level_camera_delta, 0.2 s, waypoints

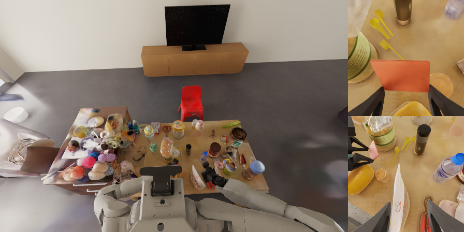R 204 1091 355, -35 71 62, 87 0 49, 46. L -11 1257 445, 40 73 56, 80 2 -60, 55. Camera 1395, -1 77 64, 100 2 0

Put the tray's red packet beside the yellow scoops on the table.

R498501499500500500501 L537513512500488498495
